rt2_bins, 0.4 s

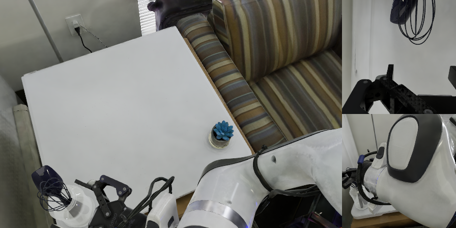R 654 439 307, 98 17 -14, -18 98 -8, 80. Camera 428 435 875, 26 -40 -88, -84 -54 0

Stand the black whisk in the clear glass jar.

0 128 128 128 127 128 128 24
